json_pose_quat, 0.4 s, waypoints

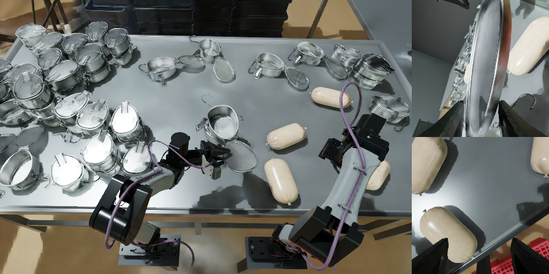R 246 -392 270, 33 -21 -92, -57 -82 -2, 57. L 275 -37 224, 20 -97 -16, -50 4 -87, 32. Camera -125 39 969, 54 0 -84, 2 -100 2
{"right": {"position": [0.246, -0.392, 0.270], "rotation": [0.051, 0.934, -0.295, 0.194], "gripper": 0.057}, "left": {"position": [0.275, -0.037, 0.224], "rotation": [0.097, 0.262, -0.714, 0.642], "gripper": 0.032}}

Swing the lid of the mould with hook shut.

{"right": {"position": [0.246, -0.393, 0.270]}, "left": {"position": [0.299, -0.029, 0.276], "rotation": [0.289, 0.436, -0.615, 0.590], "gripper": 0.029}}
